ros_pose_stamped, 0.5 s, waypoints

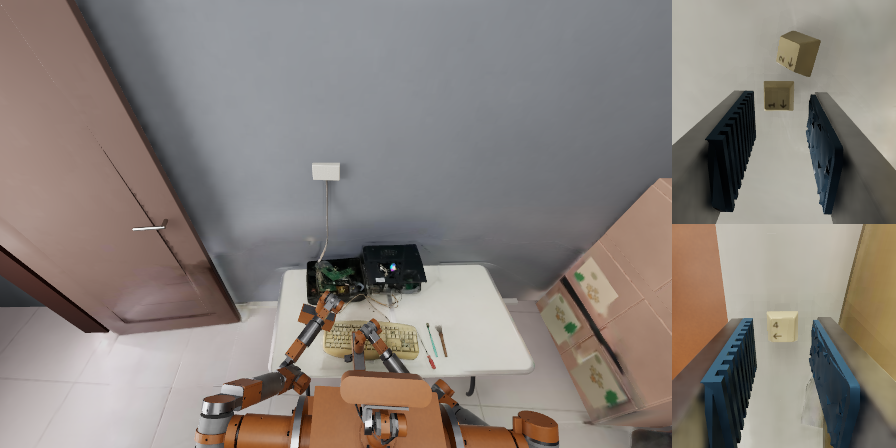R 342 11 38, 0 0 -100, 100 6 0, 24. L 487 225 35, -10 25 -96, -17 -96 -23, 25. Camera -105 76 1374, 70 3 -71, 5 -100 0
right_pose: {position: {x: 0.3419, y: 0.0108, z: 0.0379}, orientation: {x: -0.684, y: -0.729, z: 0.001, w: 0.002}}
right_gripper: {position: 0.0239}
left_pose: {position: {x: 0.4872, y: 0.2253, z: 0.0350}, orientation: {x: -0.987, y: 0.080, z: 0.061, w: 0.123}}
left_gripper: {position: 0.0246}

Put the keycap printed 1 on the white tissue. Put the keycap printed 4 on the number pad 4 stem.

right_pose: {position: {x: 0.3416, y: 0.0112, z: 0.0318}, orientation: {x: -0.685, y: -0.729, z: 0.001, w: 0.003}}
right_gripper: {position: 0.0247}
left_pose: {position: {x: 0.4879, y: 0.2260, z: 0.0339}, orientation: {x: -0.987, y: 0.080, z: 0.061, w: 0.123}}
left_gripper: {position: 0.0236}
